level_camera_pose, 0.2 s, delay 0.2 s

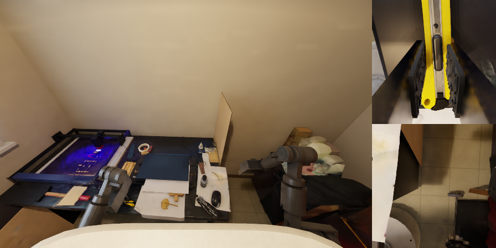R 367 647 410, 0 94 35, 100 0 -1, 94. L -365 814 319, 1 100 0, 11 0 99, 15. Base. Camera 828, 0 58 81, 100 0 0
R592662353500594535600500499094 L409704330501600500511500599015 B500500500

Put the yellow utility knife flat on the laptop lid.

L409702329501600500512500599008
